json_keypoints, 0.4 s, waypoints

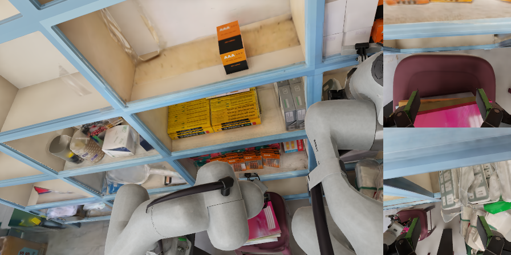R 346 -361 284, 48 1 -88, -3 -100 -3, 87. L 253 -3 -316, 32 3 -95, 8 -100 0, 88. Camera -158 -197 1006, 51 34 -79, 10 -94 -33
{"right": {"points": [288.4, -362.7, 389.1, 347.3, -307.6, 285.3, 344.5, -415.0, 282.3]}, "left": {"points": [214.6, -6.4, -202.9, 257.9, -57.0, -316.3, 248.8, 50.2, -316.5]}}

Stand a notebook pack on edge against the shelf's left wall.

{"left": {"points": [216.5, -6.5, -224.2, 261.3, -57.8, -336.7, 253.1, 49.5, -337.4]}}
